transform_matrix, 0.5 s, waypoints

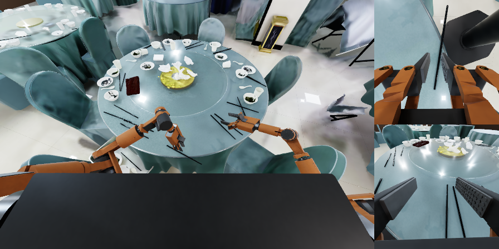R 520 -243 177, 62 62 -49, 71 -70 2, 71. L 365 27 76, -10 -25 -96, -94 35 1, 23. Base. Camera 58 -1 823, 54 -1 -84, 0 -100 1
right matrix: 0.333 0.711 0.619 0.520 0.357 -0.703 0.615 -0.243 0.873 0.016 -0.488 0.177; gripper: 0.071
left matrix: -0.336 -0.937 -0.101 0.365 -0.902 0.351 -0.253 0.027 0.272 0.006 -0.962 0.076; gripper: 0.023
base: 0.000 0.000 0.000

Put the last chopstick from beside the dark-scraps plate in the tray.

right matrix: 0.332 0.711 0.620 0.520 0.357 -0.703 0.615 -0.243 0.873 0.017 -0.487 0.177; gripper: 0.073
left matrix: -0.455 -0.882 -0.123 0.347 -0.852 0.472 -0.226 0.018 0.258 0.002 -0.966 0.069; gripper: 0.024
